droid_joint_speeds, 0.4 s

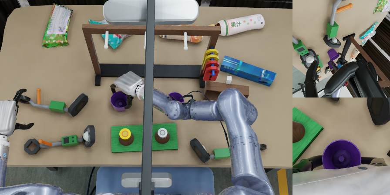R joints 81 -100 19 -68 155 -21 141, 416 98 52, -32 39 -86, 77 64 0, 63, tips -14 82 142, -25 130 153, -27 73 96, -43 81 86, -57 79 69. L joints -5 -70 -4 -91 86 89 3, 331 389 179, 50 -63 -59, 83 16 53, 99, tips 29 60 145, 40 150 147, 37 72 86, 53 78 76, 67 77 62. Camera -72 0 1278, 38 0 -93, 1 -100 0

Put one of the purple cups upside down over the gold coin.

[-0.17, 0.28, 0.05, -0.46, 0.02, -0.20, 0.05, 0.55, 0.000, 0.000, 0.000, 0.000, 0.000, 0.000, 0.000, 0.000, 0.000, 0.000, 0.000, 0.000, 0.000, 0.000, 0.000, -0.15, -0.06, -0.01, -0.08, 0.08, -0.05, -0.24, 0.00, 0.000, 0.000, 0.000, 0.000, 0.000, 0.000, 0.000, 0.000, 0.000, 0.000, 0.000, 0.000, 0.000, 0.000, 0.000]
